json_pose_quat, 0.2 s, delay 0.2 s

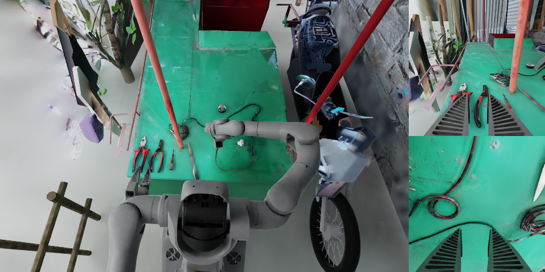R 551 -16 87, 51 12 -85, -21 98 2, 53. L 263 310 142, 94 0 -35, 0 -100 0, 35. Camera -158 -4 1291, 48 2 -88, 5 -100 1
{"right": {"position": [0.551, -0.016, 0.087], "rotation": [0.271, -0.097, 0.957, 0.037], "gripper": 0.053}, "left": {"position": [0.263, 0.310, 0.142], "rotation": [0.002, 0.821, 0.001, 0.571], "gripper": 0.035}}

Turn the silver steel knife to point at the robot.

{"right": {"position": [0.502, 0.002, 0.090], "rotation": [0.212, -0.105, 0.971, 0.037]}, "left": {"rotation": [0.001, 0.822, 0.001, 0.570], "gripper": 0.036}}
